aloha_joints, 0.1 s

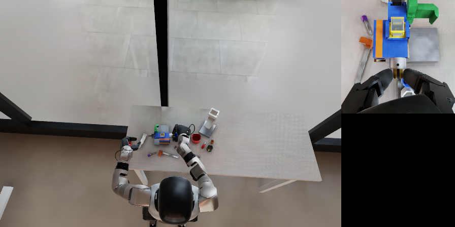R joints -50 0 31 35 -36 47 9, 383 16 101, -1 48 -88, 100 6 2, 15, tips -11 72 126, -11 95 124, -47 42 59. L joints -20 42 -10 11 -43 50 27, 340 238 80, 50 -70 -51, 62 70 -35, 33, tips 7 63 125, 8 104 132, 45 42 56. Camera -99 14 1254, 48 3 -88, 6 -100 1
[-0.349, 0.729, -0.176, 0.197, -0.746, 0.880, 0.469, 0.34, 0.007, 0.063, 0.125, 0.008, 0.104, 0.132, 0.045, 0.042, 0.056, -0.874, 0.005, 0.540, 0.608, -0.633, 0.815, 0.154, 0.16, -0.011, 0.072, 0.126, -0.011, 0.095, 0.124, -0.047, 0.042, 0.059]

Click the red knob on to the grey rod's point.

[-0.304, 0.752, -0.238, 0.172, -0.621, 0.791, 0.551, 0.41, 0.007, 0.064, 0.125, 0.008, 0.104, 0.132, 0.045, 0.042, 0.056, -0.874, 0.005, 0.540, 0.608, -0.633, 0.815, 0.154, 0.01, -0.011, 0.072, 0.126, -0.011, 0.096, 0.124, -0.047, 0.042, 0.059]
